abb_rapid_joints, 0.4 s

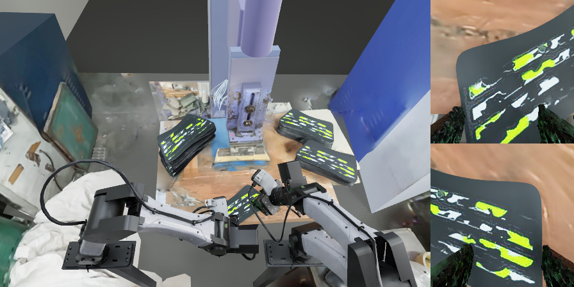R joints 14 54 16 -27 -24 -30, 173 -200 17, 29 48 -83, 76 -64 -10, 59. L joints -91 117 76 -45 -34 -99, 90 -72 19, 56 -7 -83, 11 -98 16, 62. Camera -176 -43 853, 57 -1 -82, -1 -100 0
T_ROB_R: MoveAbsJ [13.7,54.0,16.3,-26.7,-23.6,-29.8], vmax, fine, tool0;
T_ROB_R: g_MoveTo 58.9;
T_ROB_L: MoveAbsJ [-91.0,117.1,76.3,-44.8,-34.2,-99.1], vmax, fine, tool0;
T_ROB_L: g_MoveTo 61.9;

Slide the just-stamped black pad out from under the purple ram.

T_ROB_R: MoveAbsJ [14.6,53.7,15.6,-32.0,-27.3,-31.5], vmax, fine, tool0;
T_ROB_R: g_MoveTo 59.1;
T_ROB_L: MoveAbsJ [-92.2,117.6,76.1,-44.5,-33.7,-101.4], vmax, fine, tool0;
T_ROB_L: g_MoveTo 61.1;
